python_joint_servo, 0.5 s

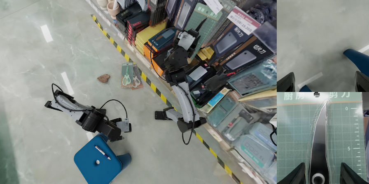R joints 22 67 81 6 60 -20, 324 -338 525, 76 -63 17, -65 -76 5, 42. L joints -115 81 89 -71 -1 -38, -133 13 255, -18 -42 -89, -95 -17 27, 72. Camera -108 -102 957, 31 4 -95, 5 -100 -3
right.servo_j([0.376, 1.165, 1.405, 0.102, 1.044, -0.348])
right.gripper.move(0.042)
left.servo_j([-2.000, 1.414, 1.561, -1.237, -0.014, -0.657])
left.gripper.move(0.072)

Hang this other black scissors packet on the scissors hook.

right.servo_j([0.369, 1.174, 1.390, 0.201, 1.013, -0.358])
right.gripper.move(0.000)
left.servo_j([-1.996, 1.397, 1.575, -1.237, -0.011, -0.654])
